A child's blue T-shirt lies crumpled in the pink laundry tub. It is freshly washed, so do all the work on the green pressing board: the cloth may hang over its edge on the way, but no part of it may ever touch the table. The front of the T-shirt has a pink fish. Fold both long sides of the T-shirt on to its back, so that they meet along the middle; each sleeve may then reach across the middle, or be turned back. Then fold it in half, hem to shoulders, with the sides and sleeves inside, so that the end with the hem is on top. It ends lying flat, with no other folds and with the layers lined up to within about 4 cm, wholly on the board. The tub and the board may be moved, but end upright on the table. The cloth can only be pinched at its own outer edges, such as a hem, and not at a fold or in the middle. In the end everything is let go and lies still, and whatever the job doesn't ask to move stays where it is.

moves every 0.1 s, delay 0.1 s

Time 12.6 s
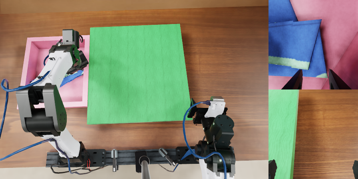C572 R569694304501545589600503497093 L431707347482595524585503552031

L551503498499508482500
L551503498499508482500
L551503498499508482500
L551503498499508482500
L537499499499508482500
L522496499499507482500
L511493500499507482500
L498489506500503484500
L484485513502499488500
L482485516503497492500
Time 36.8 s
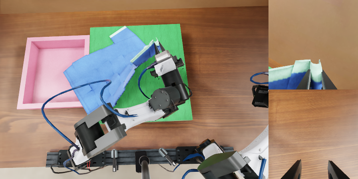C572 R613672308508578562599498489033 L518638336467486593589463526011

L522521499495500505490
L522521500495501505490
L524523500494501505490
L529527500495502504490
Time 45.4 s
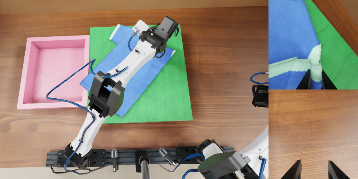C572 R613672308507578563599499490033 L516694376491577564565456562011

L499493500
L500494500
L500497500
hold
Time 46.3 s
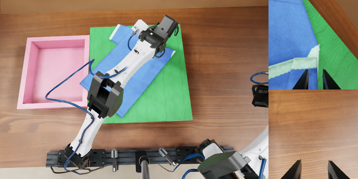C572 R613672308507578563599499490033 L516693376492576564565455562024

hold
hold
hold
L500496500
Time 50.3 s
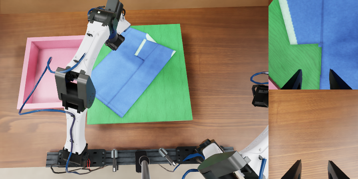C572 R613672308507578563599499490033 L473692369496597524577518439032

L500507500500503497500
L501504501500503497500
L503501501500503497500
L504500502500503497500
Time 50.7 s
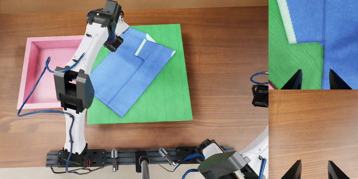C572 R613672308507578563599499490033 L472695369496597524577518438032

L505500502500503497500
L505500502500503498500
L504500502500503498500
L503500502
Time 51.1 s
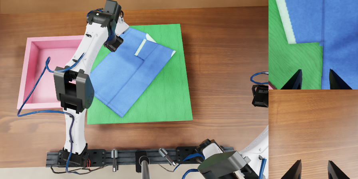C572 R613672308507578563599499490033 L472695369497597524576517438032

L503500502
L502500502
L501500502
L501500502
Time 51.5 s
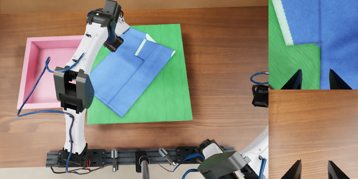C572 R613672308507578563599499490033 L473695368499597523575516436032

L500500502
L500500502
hold
hold
hold
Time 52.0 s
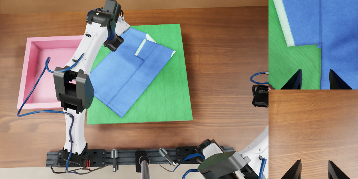C572 R613672308507578563599499490033 L473694369499597524575516436032

L500502500
L500502500
L500502500
L500502500
L499503500
L500503500
L499503499
L499503499
L499503499
L501510498
L502515497
L502520494
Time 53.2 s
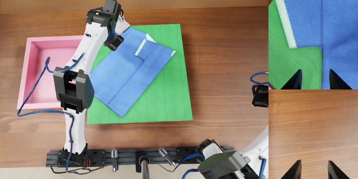C572 R613672308507578563599499490033 L473694370500597526575517436032

L502519491
L502515492
L503512492
L504512492
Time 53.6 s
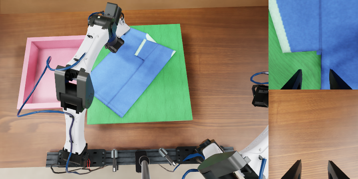C572 R613672308507578563599499490033 L473699370500597525575517436032

L504510492
L503510491
L502510490
L502510490
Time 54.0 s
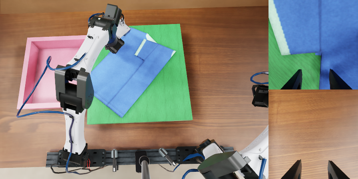C572 R613672308507578563599499490033 L473700370500596526575517437032

L502510490497499501500
L502510490
L502510490497499501500
L502510490497499501500
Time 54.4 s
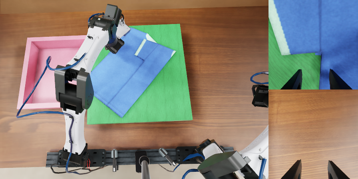C572 R613672308507578563599499490033 L473700370500596527575518437032

L502510490497499500500
L502510490497499500500
L502508490497499501468
L502506490497499501468
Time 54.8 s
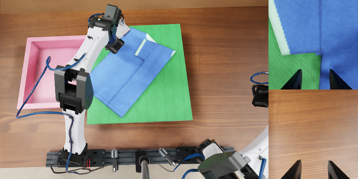C572 R613672308507578563599499490033 L473700370500596527576517437022

L502504491497499501490
L502504491497500501489
L502504492497500501490
L502504492497500501490
L502504492
L502504492
L502504493
L502504494
L502503494
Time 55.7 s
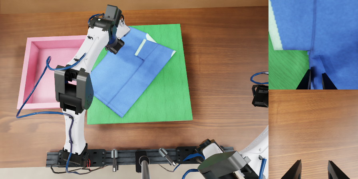C572 R613672308507578563599499490033 L473700370500596526576517437011

L502503495
L502503495
L501503495
L501503496
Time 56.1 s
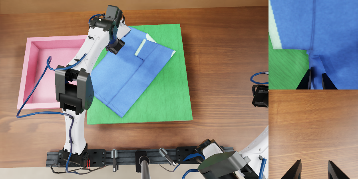C572 R613672308507578563599499490033 L473701369499596526576518437011

L501503497
L500482498501500502490
L499462499503500505490
L507445500509500508490
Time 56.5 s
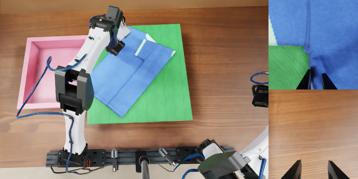C572 R613672308507578563599499490033 L474700365497598521575516436011

L514431506518500510490
L516432504522499513490
L515431502525498514490
L511439502526497516490
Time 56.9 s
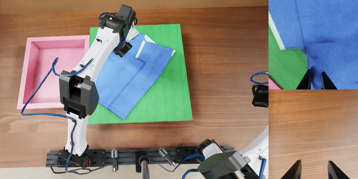C572 R613672308507578563599499490033 L480689361487596526569528434011

L507448501526496517490
L504458500526496519490
L504462500526495519490
L504466499526495519490
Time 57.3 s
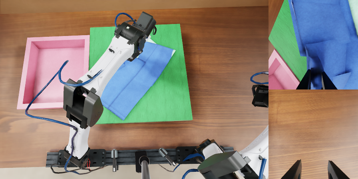C572 R613672308507578563599499490033 L487681356471586543560551438011

L504467500527495519490
L504468499527496518490
L504469499528496518490
L508473496528496517490
